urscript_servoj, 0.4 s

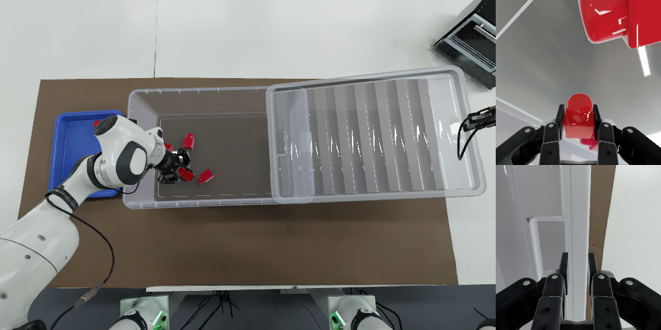R joints -15 19 -3 -79 -6 101 -18, 640 -630 260, 0 -12 -99, 4 -99 12, 21. L joints 5 21 -20 -112 -19 120 -56, 540 231 21, -25 -36 -90, 84 -55 -1, 37. Camera 427 10 879, 17 -1 -99, -1 -100 1
servoj([-0.2683, 0.3320, -0.0597, -1.3762, -0.1049, 1.7627, -0.3104]) # right
rq_move(196) # right
servoj([0.0911, 0.3746, -0.3516, -1.9513, -0.3328, 2.1028, -0.9775]) # left
rq_move(149) # left

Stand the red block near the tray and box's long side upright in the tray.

rq_move(255) # right
servoj([0.0840, 0.3688, -0.3506, -1.9560, -0.3190, 2.1047, -0.9592]) # left
rq_move(254) # left
